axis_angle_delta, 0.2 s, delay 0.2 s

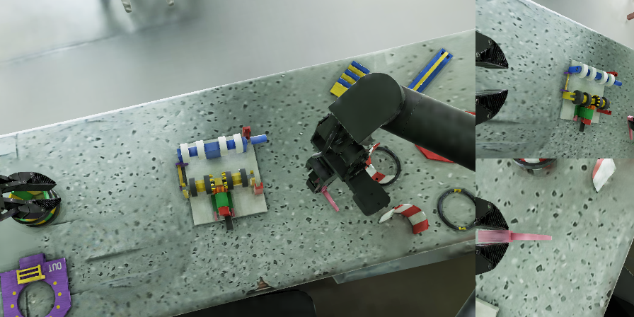R 369 -238 67, -4 -2 -100, -41 91 0, 15. L 401 301 212, 14 -56 -82, -97 -25 0, 26. Camera 148 -13 1018, 31 -5 -95, -17 -99 0

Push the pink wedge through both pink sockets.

right position: -0.6 1.5 -0.4; rotation: -0.02 -0.01 -1.00 16.9; gripper: 0.0
left position: 0.0 0.0 0.0; gripper: 2.7
